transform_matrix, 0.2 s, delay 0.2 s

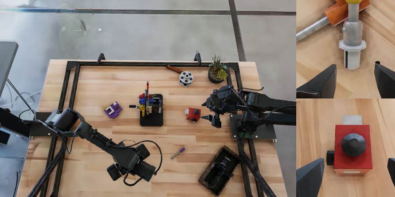R 53 -249 91, 10 63 -77, 99 -16 0, 60. L -185 104 48, 9 8 -99, 59 -80 -1, 35. Camera -300 14 1030, 41 1 -91, 1 -100 0
right matrix: 0.122 0.987 0.102 0.053 0.764 -0.159 0.626 -0.249 0.634 0.002 -0.773 0.091; gripper: 0.060
left matrix: 0.800 0.594 0.085 -0.185 0.589 -0.804 0.076 0.104 0.114 -0.010 -0.993 0.048; gripper: 0.035

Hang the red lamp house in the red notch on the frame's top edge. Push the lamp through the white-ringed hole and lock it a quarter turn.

right matrix: 0.126 0.987 0.102 0.054 0.763 -0.162 0.626 -0.237 0.634 -0.001 -0.773 0.078; gripper: 0.062
left matrix: 0.794 0.602 0.085 -0.184 0.597 -0.799 0.077 0.106 0.115 -0.011 -0.993 0.035
